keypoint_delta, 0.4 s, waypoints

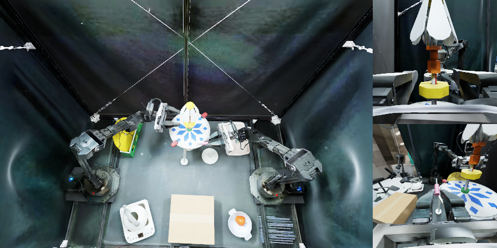R 109 971 363, -97 -2 -25, -25 3 97, 12. L -23 913 468, 93 -31 -19, -20 -1 -98, 52. Camera 1250, 1 90 43, 100 -1 0

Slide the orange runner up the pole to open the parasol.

R508416589504538496508536472 L526487497501500503500499494
